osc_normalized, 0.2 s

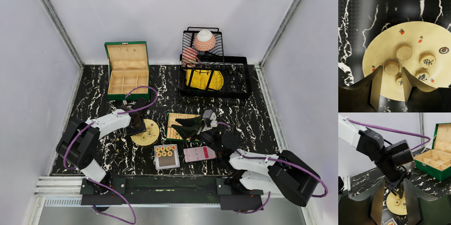R 201 -25 245, 47 82 32, 88 -43 -21, 31. L 263 167 24, 32 10 -94, 29 -96 0, 31. Camera -163 -6 950, 51 1 -86, 0 -100 -1

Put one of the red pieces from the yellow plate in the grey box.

[0.000, 0.000, 0.000, 0.000, 0.000, 0.000, 0.25, -0.002, 0.000, 0.012, 0.000, 0.000, 0.000, 0.62]
